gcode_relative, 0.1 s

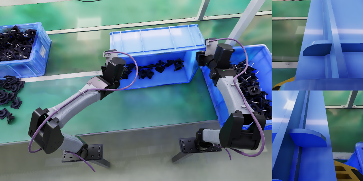R 412 -341 265, 90 6 -44, 7 -100 0, 16. L 380 113 269, 91 5 -41, 6 -100 0, 16. Camera -151 18 938, 48 -1 -88, -6 -100 -2

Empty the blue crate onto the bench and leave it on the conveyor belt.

T1 G91 G1 X-12.0 Y6.7 Z2.8 A0.1 B-1.9 C-0.3 S0.0
T2 G91 G1 X-10.8 Y7.5 Z3.3 A0.1 B-2.0 C-0.3 S0.0
